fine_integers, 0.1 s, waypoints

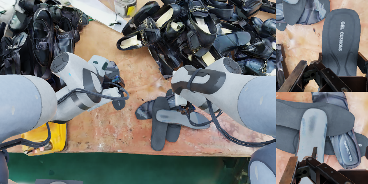R 419 -177 72, 2 33 -94, 99 9 6, 88. L 433 92 112, 14 -38 -91, -33 85 -40, 64. Camera 69 -18 952, 40 2 -92, 4 -100 0
41933,-17716,7193,-19510,-21546,-3909,8798,43333,9231,11186,-5421,29583,-6260,6412

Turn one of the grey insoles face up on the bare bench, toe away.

38175,-18748,4983,-21336,-21727,-2231,8800,43592,11561,7938,-3117,30141,-4241,4088
